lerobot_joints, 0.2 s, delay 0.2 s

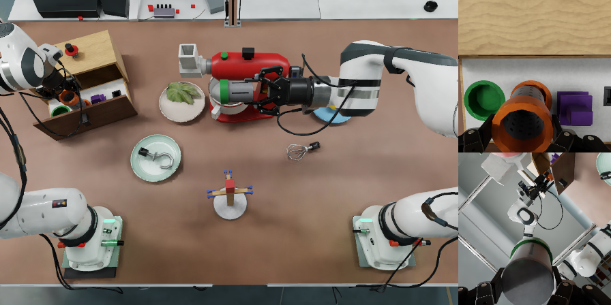R joints 9 -10 29 -145 122 111 -8, 333 -25 393, -1 100 1, -69 0 -73, 61. L joints 8 5 6 -138 2 145 -7, 487 658 131, 3 3 -100, 33 -94 -2, 71. Camera -106 22 1058, 36 1 -93, 0 -100 -1
{"right_j1.pos": 8.6, "right_j2.pos": -9.6, "right_j3.pos": 29.0, "right_j4.pos": -145.3, "right_j5.pos": 122.4, "right_j6.pos": 110.7, "right_j7.pos": -7.6, "right_grip.pos": 68, "left_j1.pos": 7.8, "left_j2.pos": 4.9, "left_j3.pos": 5.9, "left_j4.pos": -138.2, "left_j5.pos": 1.9, "left_j6.pos": 144.9, "left_j7.pos": -7.0, "left_grip.pos": 80}

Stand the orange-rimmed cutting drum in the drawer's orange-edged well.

{"right_j1.pos": 8.6, "right_j2.pos": -9.6, "right_j3.pos": 29.0, "right_j4.pos": -145.3, "right_j5.pos": 122.4, "right_j6.pos": 110.7, "right_j7.pos": -7.6, "right_grip.pos": 23, "left_j1.pos": 7.7, "left_j2.pos": 5.6, "left_j3.pos": 5.6, "left_j4.pos": -138.5, "left_j5.pos": 0.5, "left_j6.pos": 147.1, "left_j7.pos": -7.4, "left_grip.pos": 34}
